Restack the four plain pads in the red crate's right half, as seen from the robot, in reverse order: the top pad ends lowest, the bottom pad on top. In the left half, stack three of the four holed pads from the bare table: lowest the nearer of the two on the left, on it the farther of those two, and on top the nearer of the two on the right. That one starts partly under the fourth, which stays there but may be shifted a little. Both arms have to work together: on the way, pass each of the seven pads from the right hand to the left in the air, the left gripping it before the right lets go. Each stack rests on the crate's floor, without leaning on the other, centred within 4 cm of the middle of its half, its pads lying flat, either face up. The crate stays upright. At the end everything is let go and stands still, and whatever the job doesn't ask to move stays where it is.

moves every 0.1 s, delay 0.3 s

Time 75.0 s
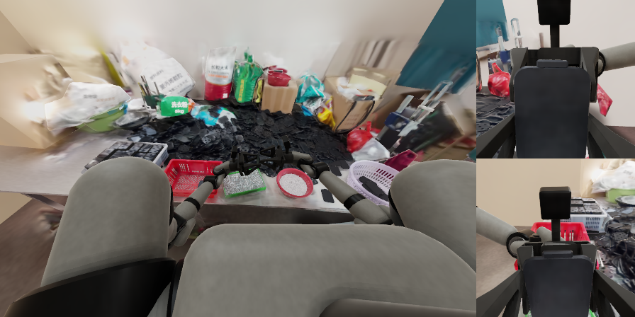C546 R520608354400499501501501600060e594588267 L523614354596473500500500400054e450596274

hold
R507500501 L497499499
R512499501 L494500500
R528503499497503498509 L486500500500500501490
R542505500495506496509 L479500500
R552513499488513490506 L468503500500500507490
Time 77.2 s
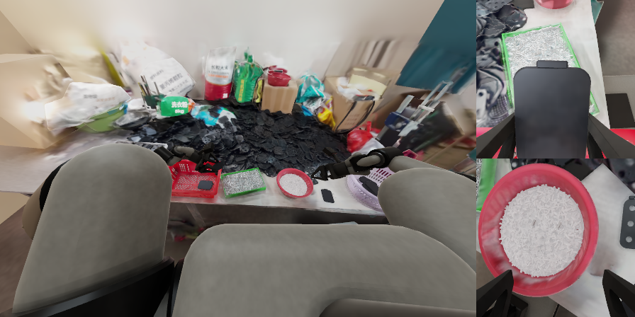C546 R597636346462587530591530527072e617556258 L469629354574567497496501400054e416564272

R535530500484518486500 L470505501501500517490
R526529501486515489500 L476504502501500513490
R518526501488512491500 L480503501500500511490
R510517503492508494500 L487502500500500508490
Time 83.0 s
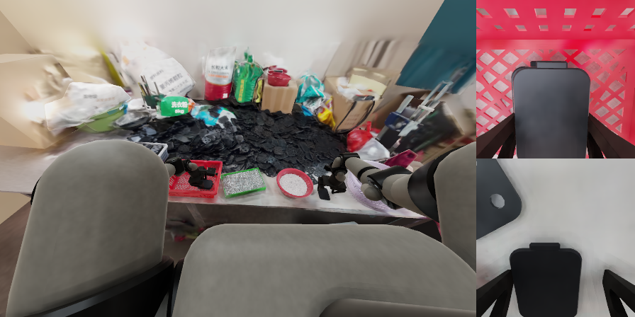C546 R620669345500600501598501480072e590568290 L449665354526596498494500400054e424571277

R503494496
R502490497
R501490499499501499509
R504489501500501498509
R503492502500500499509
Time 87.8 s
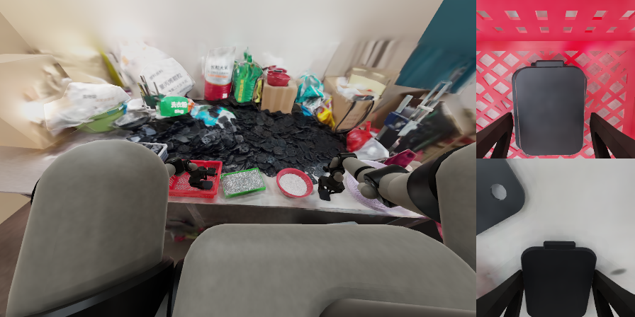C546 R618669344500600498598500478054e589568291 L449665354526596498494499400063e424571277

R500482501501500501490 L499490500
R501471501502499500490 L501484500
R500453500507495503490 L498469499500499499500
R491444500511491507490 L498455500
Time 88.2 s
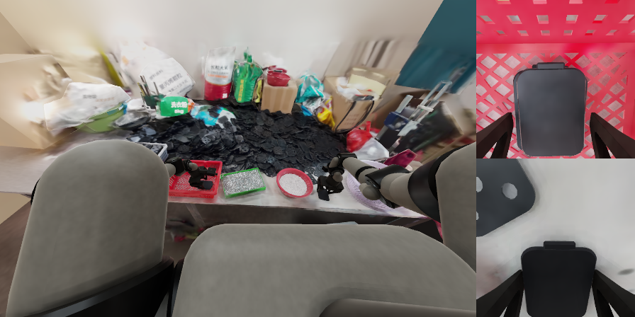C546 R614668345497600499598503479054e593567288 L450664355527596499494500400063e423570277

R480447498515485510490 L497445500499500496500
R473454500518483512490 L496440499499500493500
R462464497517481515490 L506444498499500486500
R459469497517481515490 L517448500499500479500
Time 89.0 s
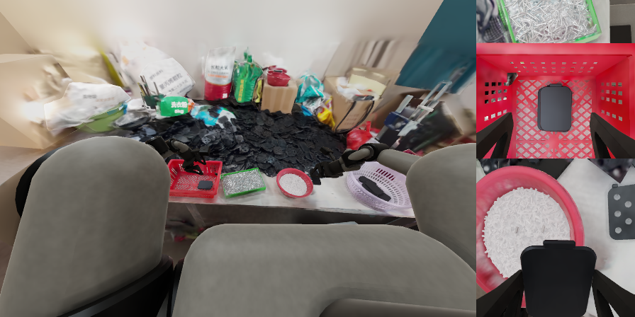C546 R589634350459585532590533528054e616549264 L457627356555584499495502400063e414557272

R449481501519481515490 L547494496498500472505
R449481501519481516490 L547490499499499472500
R447481501519481516490 L547490498498499471500
R446479504519481517490 L547491497498500471500
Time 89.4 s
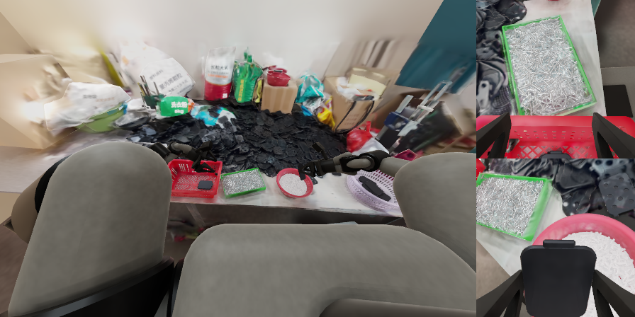C546 R569626351432562539570538561054e618549259 L474624354582557498496502400068e417565271

R444479504519480517490 L546491498498500471505
R446479505520481517490 L547489499498499471505
R445477505520481517490 L546489498498499472505
R445477504519481518490 L544489498499500473500
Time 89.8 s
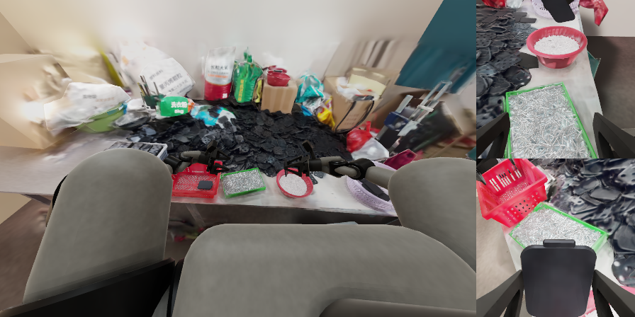C546 R548618352411536529540530586054e614560260 L492620354598521498497501400070e426579272

R452479505517483516490 L536490499499500477500
R459480505515486513490 L530491500499499481500
R472483505511491509490 L519492501500499487500
R481485505507495506490e482513509 L512495500500500492500
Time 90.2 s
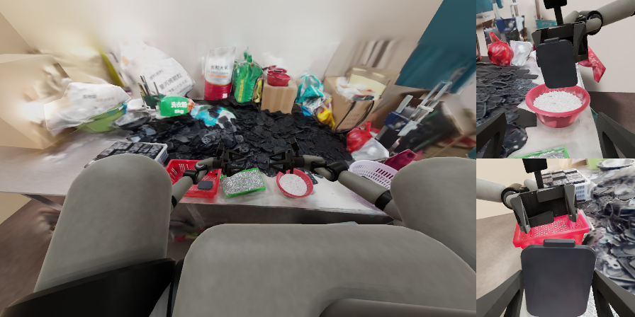C546 R528612352401508510511512599054e605576265 L508616354599486498498500400074e438590273

R492492503503498503490 L505497500500500496500
R498495502 L501498501
hold
hold
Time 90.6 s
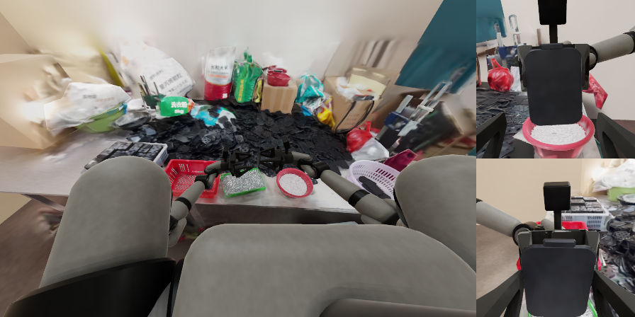C546 R520606354400499501501501600054e597583270 L514614354597475499499501400074e445595274

L500498499
L500498499
hold
hold
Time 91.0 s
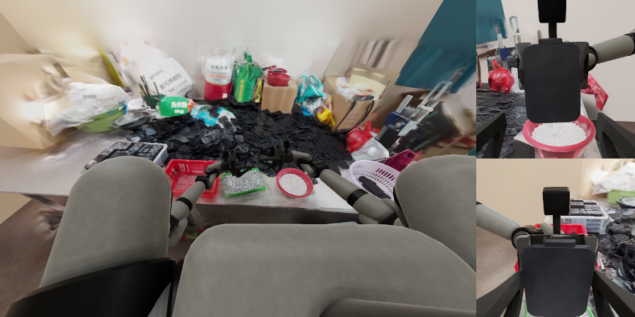C546 R520607354400499501501501600054e596584270 L514614354597474499499500400074e446595274

hold
L509499499
L516499499
L517499501
L513500499
L511499500
L510500500
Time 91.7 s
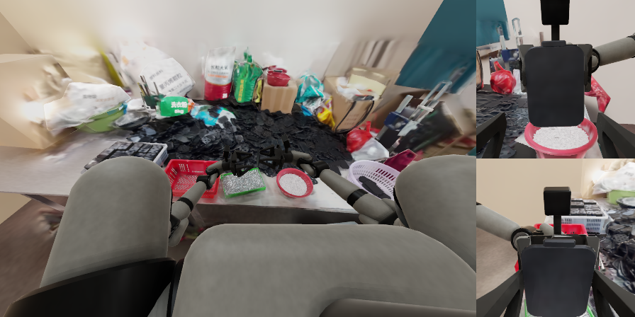C546 R520607354400499501501501600054e596584270 L517614354596473500500500400074e447595274

L512499499
L511499499
L510499500
L511499500
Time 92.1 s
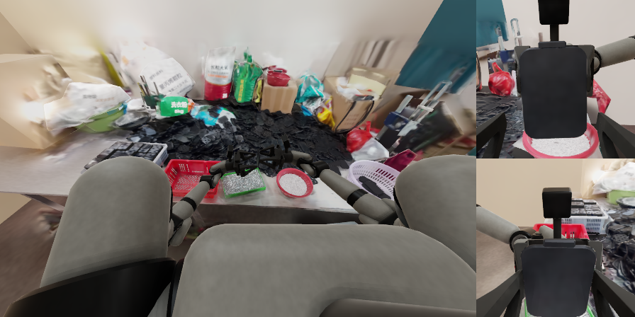C546 R520607354400499501501501600054e596584270 L520614354596473500500500400074e448596274

L510499500
L506500499500500500471
L503500499500500500471
L503500500500500501483
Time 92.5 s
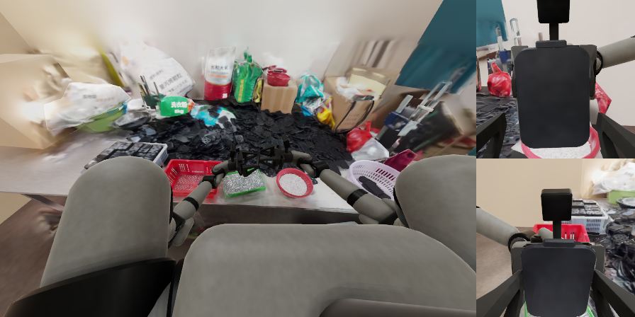C546 R520607354400499501501501600054e596584270 L523613354596473500500500400074e449596274

L502500501500500501491
L501501501499500501491
L501501501499500501491
hold
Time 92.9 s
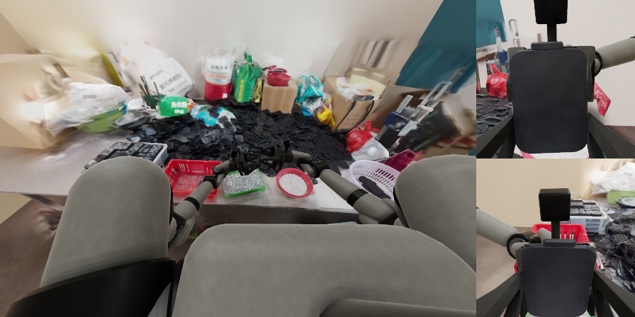C546 R520607354400499501501501600054e596584270 L523613354596473499500501400055e450596275

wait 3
B505498500
B509495500
B513493500
B516490500
B517489500
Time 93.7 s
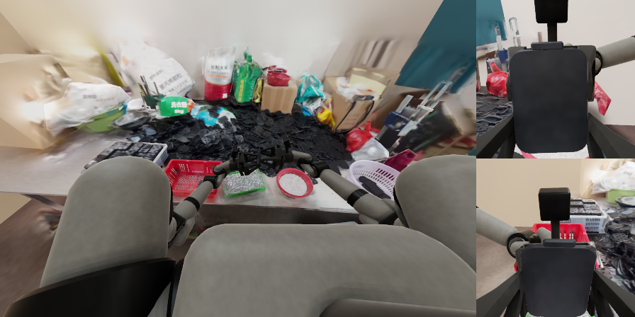C546 R521607355400499502502501600054e597584271 L524614354596473500500500400054e450596275

B517488500
B516488501
B516488501
B516488500
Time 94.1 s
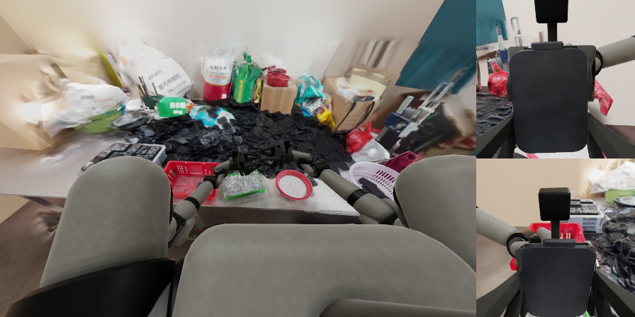C546 R524608357400499502502501600054e600585272 L527615357596473499499500400054e453597277

B516488500
B516488500
B516488500
B516488500
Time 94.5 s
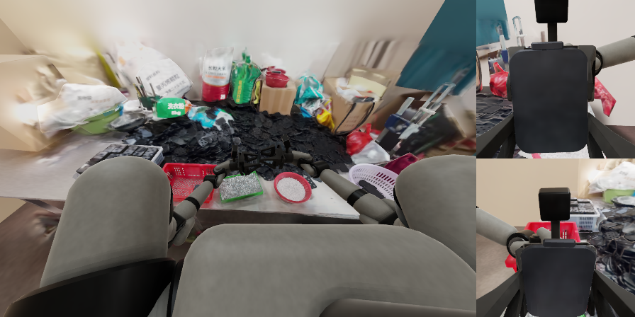C547 R524609357400499501501501600054e600586273 L527615357596473500500500400054e454598277

B517488500
B517488500
B517488500
B516488500
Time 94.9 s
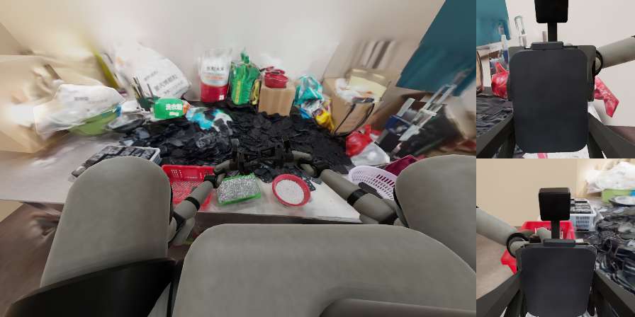C546 R526609362400499502502501600054e602586277 L529615362596473499499500400054e455598282

B516488500
B516488500
B516489500
B516489500
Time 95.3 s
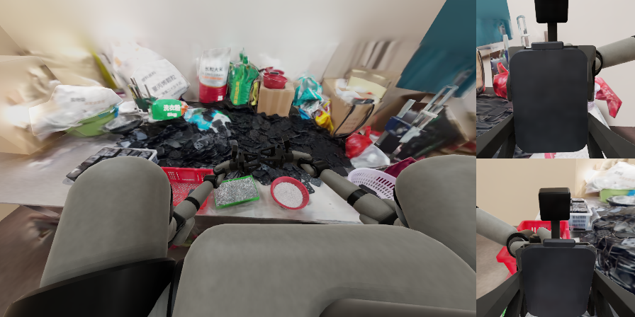C546 R524607358400499501501501600054e600583274 L527613358596473500500500400054e453595278

B516488500
B516488500
B517488500
B517488500
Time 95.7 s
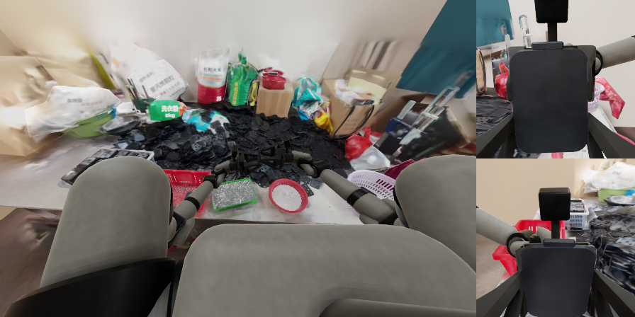C545 R525604360400499501501501600054e601581276 L528611360596473500500500400054e455593281

B517488500
B516488500
B516488500
B516488500
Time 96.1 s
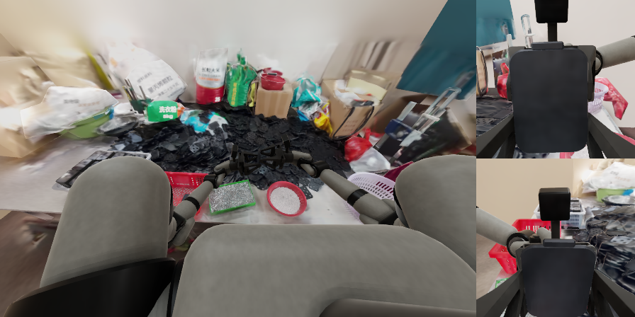C546 R524608359400499502502501600054e600585274 L527615358596473500499500400054e453597279

B516488500
B512491500
B508494500
B505497500
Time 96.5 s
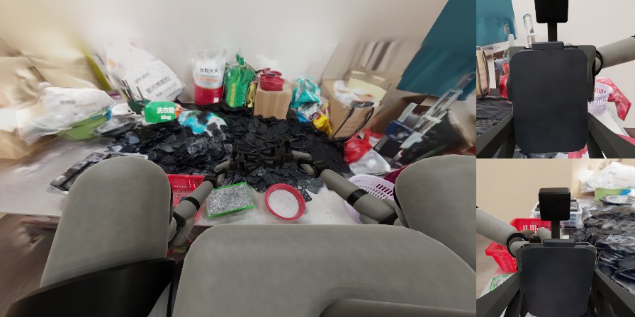C546 R525608359400499502502501600054e601585274 L528615358596473499499500400054e454597279

hold
hold
hold
hold
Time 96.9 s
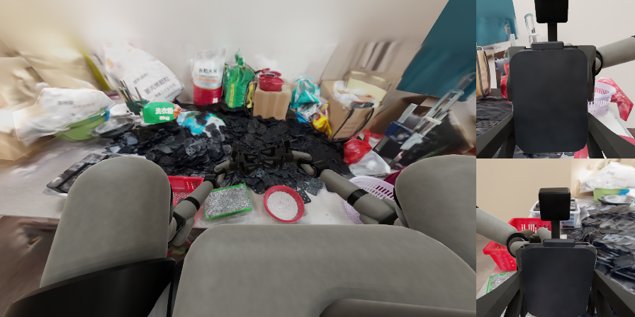C545 R524606358400499502502501600054e600582273 L528612357596473499499500400054e454594278

R500500500500500500514
R499500500500500500510
R500499500500500500507
hold
hold
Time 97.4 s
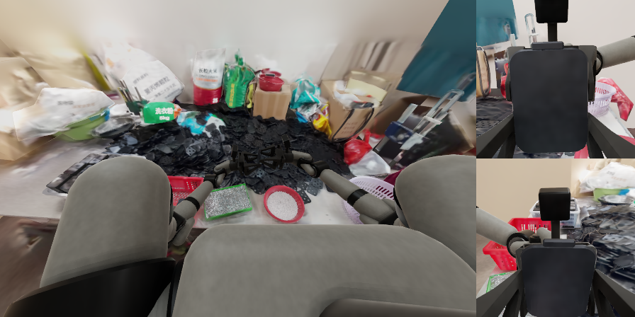C545 R524606357400499502502501600064e600582273 L528612357596473499499500400054e454594278

hold
R502500500 L495499500
R505500500 L489499499
R512501500500500499515 L476500498501500502490
R518500499500499499515 L464504495500500505490
R534507496502498492521 L449507490501500514490
R546517493502497485514 L440511484501500522490
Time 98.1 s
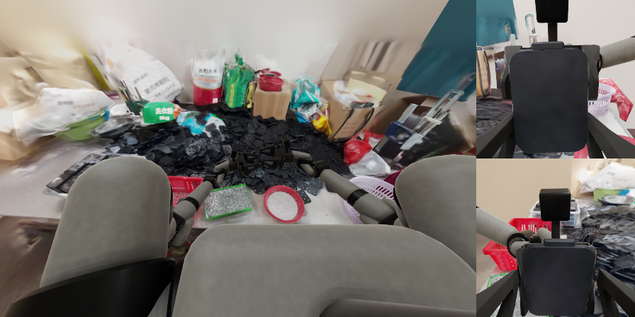C545 R524605357400499501501501600069e601582272 L525612356597474498498500400054e450593277

R553527489503497476508 L434516480500500528490
R551531486504495471500 L434518478500500530490
R550529486505494469500 L434517477501501531490
R548527486505494470500 L434516477500501531490
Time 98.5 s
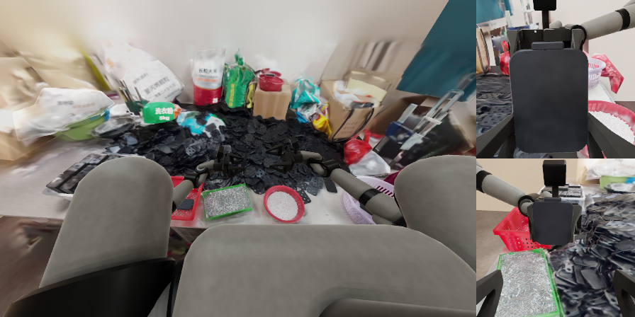C545 R540612354401516498497500600090e607576271 L504616351600499498498501400054e434584271

R549527486505495470500 L434516477500500530490
R549529485504495470500 L434514478501500530490
R548533486504494470500 L434514478501501530490
R548535487504495471500 L434514477500501531490
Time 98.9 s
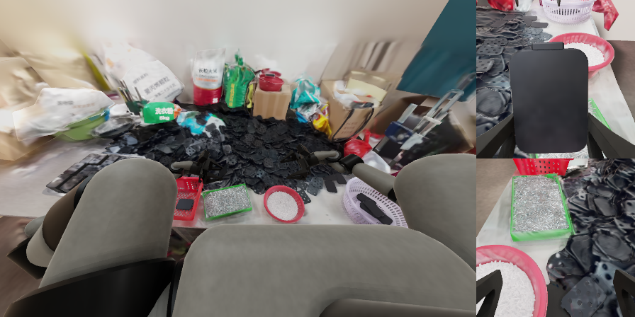C545 R559624348417556493488495599090e614565268 L478623342592539497497500400054e417565264

R546541487504495471500 L435512478501501530490
R544545488504495472500 L437511479501501528490
R535542490504496477500 L447510481500501524490
R527537492503497482500 L458508484500501520490
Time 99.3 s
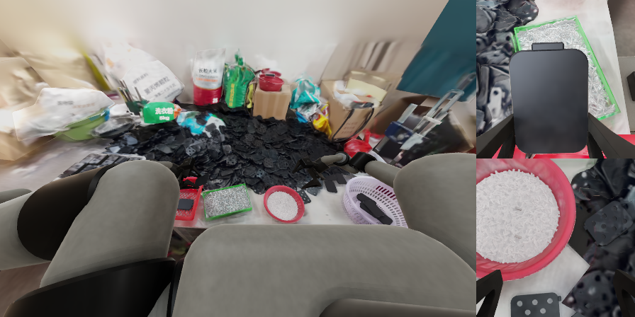C546 R578636344448585491478496597090e618557267 L452627336568573498495502400054e409544261

R516527494501498488500 L473504490500501513490
R510517497501499493500 L482502493500500508490
R502508500 L492501497500500504490
R502503500 L498500498
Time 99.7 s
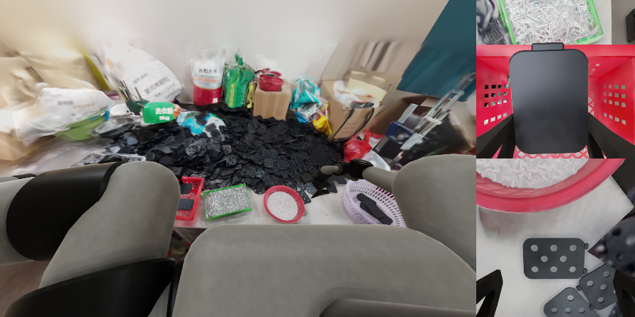C545 R590652339474596492471500596090e618560265 L434632328545589498494500400054e408534258

R501502500
R501502500
R501502500
hold
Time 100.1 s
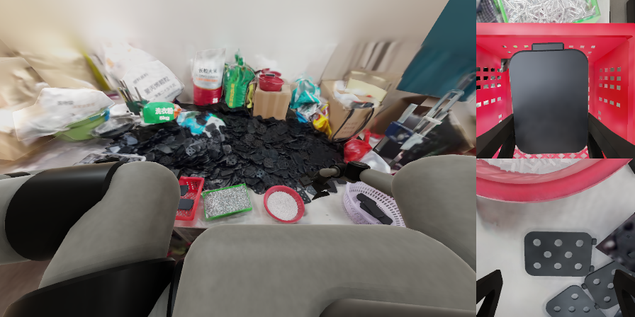C545 R591654340476597493471500596090e617561265 L432632327543590498495500400054e408532258

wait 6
R500501499 L498505501500500502490
R500503499 L496511502501501504490
R499508500 L494525503501502507490
R498512500500501500500 L494538503501502509490
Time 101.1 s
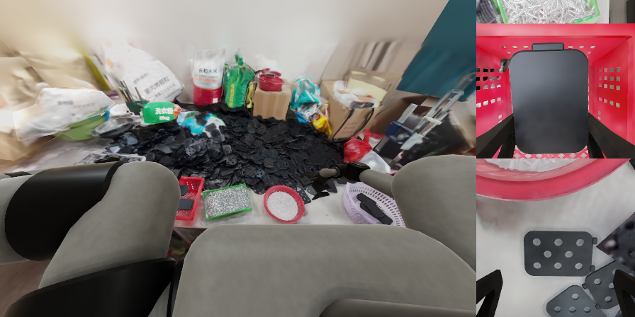C545 R591654340477597494471499596090e617561265 L431633327541591498494500400054e408534258

R496515500 L498550502500501507490
R496517500 L498555502500500505490
R498514500 L501546501
R497509501 L505535498
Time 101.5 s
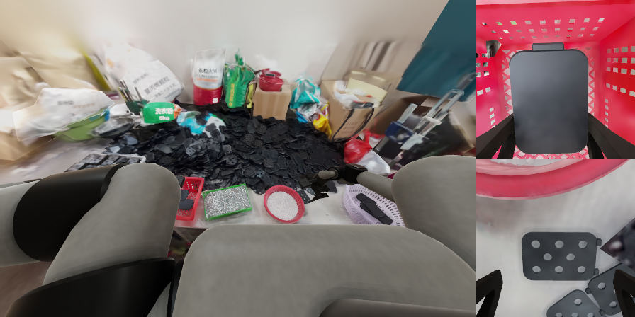C545 R591659340477597494472500596090e616564266 L428646328528596498491501400054e409542258

R498505502 L503520501
R499504502 L502511502
R499502501 L502506501
L501505499
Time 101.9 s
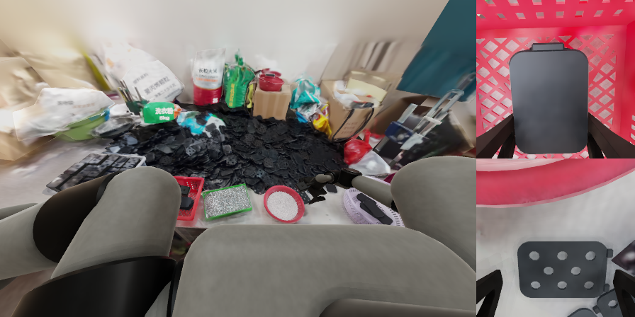C545 R590664339477597493473500596090e614568266 L428661328526597498492500400054e411556258

L501503499
R500498502
R500499502
R500499501
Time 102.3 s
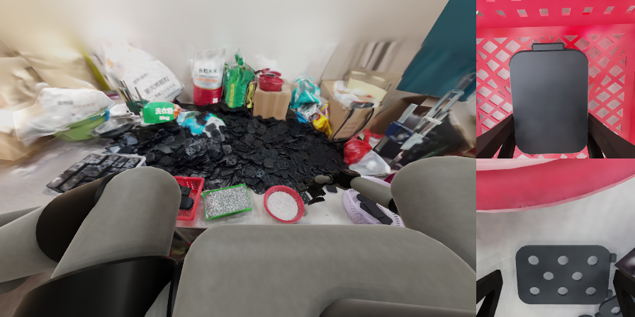C545 R590665339477597493473501596090e613569266 L428662329526596498491501400054e411559258

hold
hold
hold
hold
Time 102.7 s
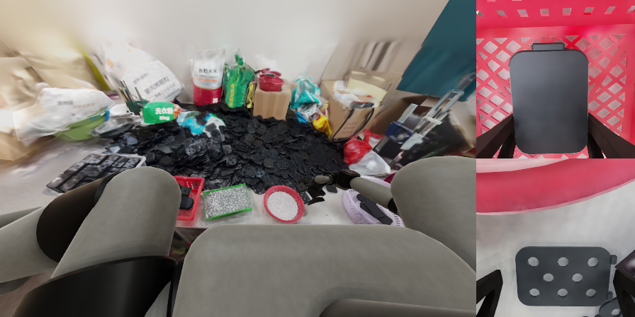C545 R590666339477597493472501596090e613569266 L428662329527596498491501400054e411559258

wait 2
R500500502
R499501503
R499502502
R499503500
R500503500
R500504500
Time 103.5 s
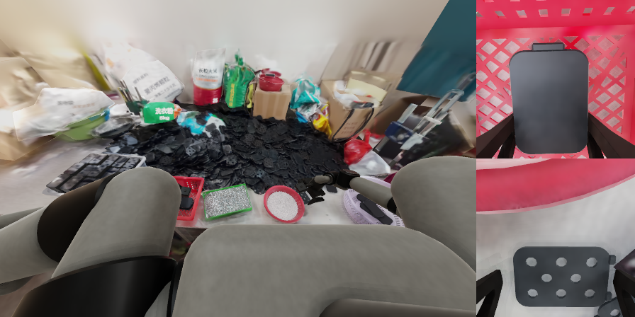C545 R590666339477597493472500596090e613569267 L428663328527596498491500400054e411559258

R499504500
R499503500
R500503500
R500504500
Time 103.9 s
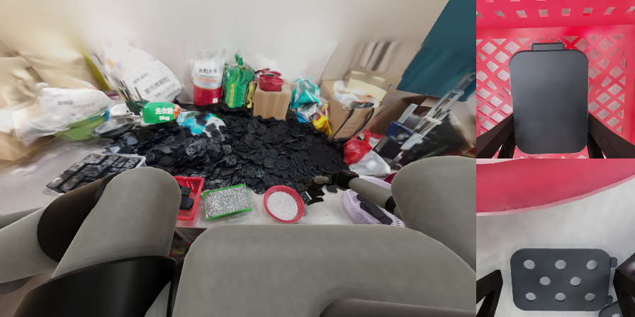C545 R590668339477597493472500596090e612570267 L428663329527596498491500400054e411559258

R500500500
R500500500
hold
hold
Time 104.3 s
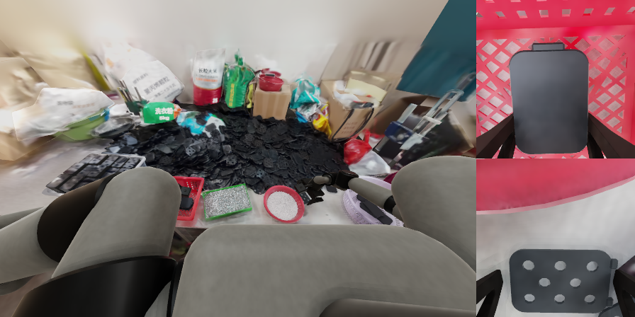C546 R590666340476597493471500596090e612569268 L428661330527596498491500400054e411558260

R501501500500500500478 L500499500500500500514
R501501500500500500478 L500499500500500500510
R500500500500500500489 L500500500500500500507
R500500499500500500491
R499500499500500500491
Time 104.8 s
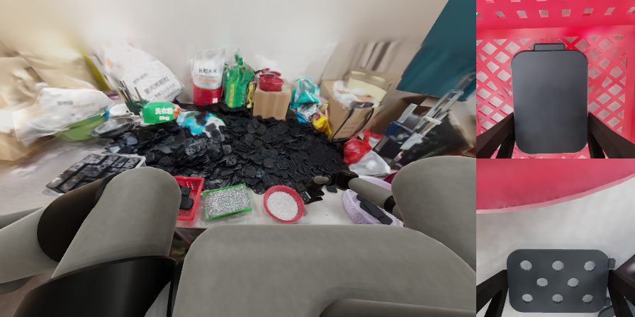C546 R590666340476597493472500596078e612569268 L428661330527596498491500400064e411558260

R500500499500500500491
R501498499 L501497500
R500495499 L500495500
R500485500499501500490 L500487500
R499474500 L501480500
R495458500496504505490 L500463500500499499500
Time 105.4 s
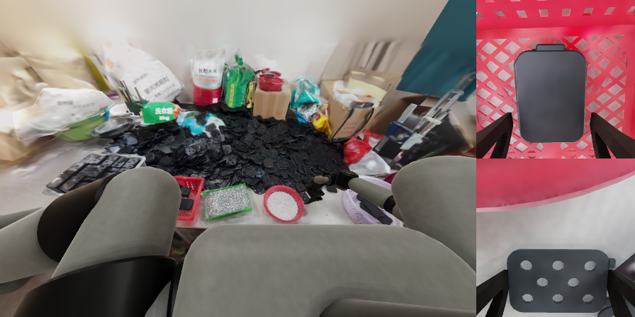C546 R590666341477597493472500596078e612568268 L428661330527596498491500400064e411556259

R491445501493507510490 L498448501
R481445505490510516490 L501437503501499494500
R474451506487512520490 L505434502500498490500
R467459507485514523490 L526447508504501483500
